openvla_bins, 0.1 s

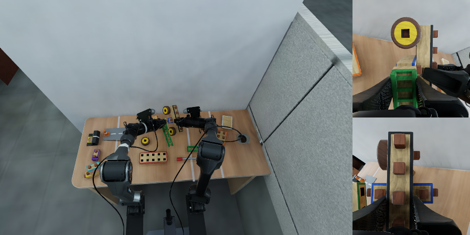R 10 16 1071, -73 -9 67, 68 -11 72, 31. L -78 29 1032, 58 -16 80, 76 -26 -60, 31. Camera 1026, 0 -56 -83

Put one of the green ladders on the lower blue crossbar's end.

128 128 128 128 128 128 0 128 128 128 128 128 128 0
